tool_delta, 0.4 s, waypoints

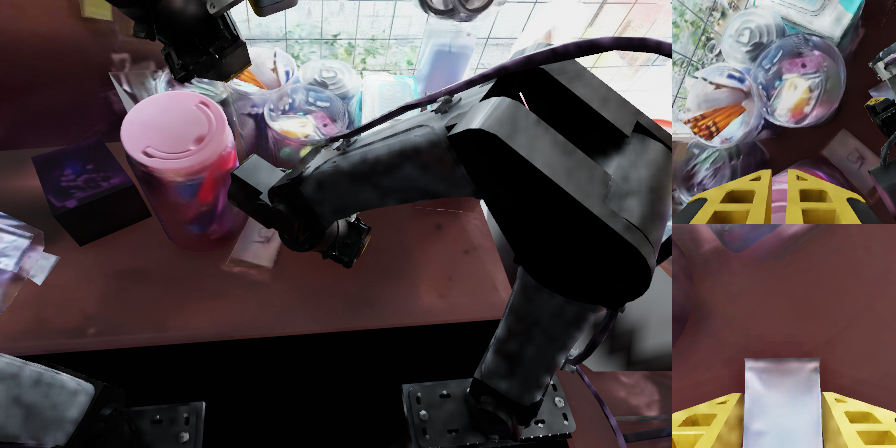R 40 534 345, 31 81 50, 85 0 -53, 35. L -91 270 390, 36 80 48, 45 30 -84, 4. Camera 555, 5 83 56, 100 -6 0

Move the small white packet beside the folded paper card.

R490494501501498496493 L500500500500500500499
